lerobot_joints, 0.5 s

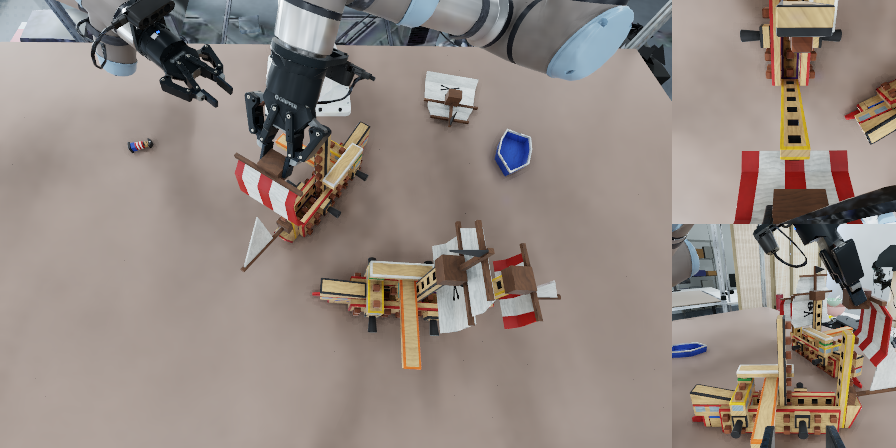R joints 1 -95 111 6 56 13, 277 -183 225, 55 76 -34, 81 -58 0, 43. L joints -32 -143 -100 -94 -93 -217, 505 -52 293, 41 -29 -87, 59 81 1, 41. Camera 803 7 704, -42 7 -91, 6 100 5
{"right_j1.pos": 0.6, "right_j2.pos": -95.3, "right_j3.pos": 110.5, "right_j4.pos": 5.6, "right_j5.pos": 56.3, "right_j6.pos": 12.9, "right_grip.pos": 49, "left_j1.pos": -31.7, "left_j2.pos": -143.1, "left_j3.pos": -100.0, "left_j4.pos": -93.8, "left_j5.pos": -93.4, "left_j6.pos": -216.5, "left_grip.pos": 47}

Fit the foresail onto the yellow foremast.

{"right_j1.pos": 0.6, "right_j2.pos": -95.3, "right_j3.pos": 110.5, "right_j4.pos": 5.6, "right_j5.pos": 56.3, "right_j6.pos": 12.9, "right_grip.pos": 49, "left_j1.pos": -30.2, "left_j2.pos": -141.3, "left_j3.pos": -97.0, "left_j4.pos": -98.7, "left_j5.pos": -92.1, "left_j6.pos": -217.1, "left_grip.pos": 1}
